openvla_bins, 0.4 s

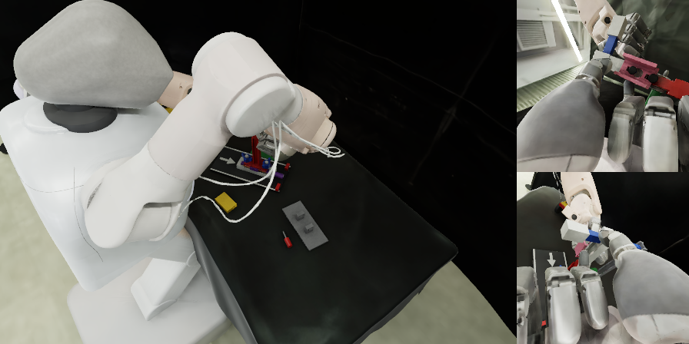R -3 -134 950, -78 -41 46, -5 -70 -71, 31, tips -47 -77 199, -43 -115 198, -22 -78 97, -3 -80 91, 16 -85 80. L -22 -157 1018, 27 44 -86, 82 36 44, 33, tips -45 76 196, -43 118 197, -25 78 97, -3 80 93, 15 86 83. Camera 950, -1 -61 -79

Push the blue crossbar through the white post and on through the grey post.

130 130 126 128 128 128 90 128 128 128 128 128 128 128 128 128 128 128 128 128 128 128 128 128 128 128 128 128 92 128 128 128 128 128 128 128 128 128 128 128 128 128 128 128
